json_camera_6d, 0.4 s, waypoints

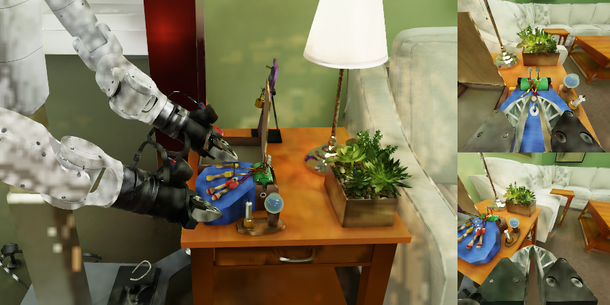R -29 126 866, 78 30 55, 39 45 -80, 7. L 8 13 1114, 81 50 32, 4 49 -87, 11. Camera 681, 0 -87 -49
{"right": {"position": [-0.029, 0.126, 0.866], "rotation": [0.491, -0.840, -0.232, 0.391, 0.450, -0.803], "gripper": 0.007}, "left": {"position": [0.008, 0.013, 1.114], "rotation": [0.588, -0.717, -0.373, 0.043, 0.489, -0.871], "gripper": 0.011}}

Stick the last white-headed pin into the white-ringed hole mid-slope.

{"right": {"position": [-0.029, 0.126, 0.866], "rotation": [0.491, -0.840, -0.232, 0.391, 0.450, -0.803], "gripper": 0.007}, "left": {"position": [0.009, 0.015, 1.117], "rotation": [0.582, -0.721, -0.377, 0.055, 0.497, -0.866], "gripper": 0.000}}
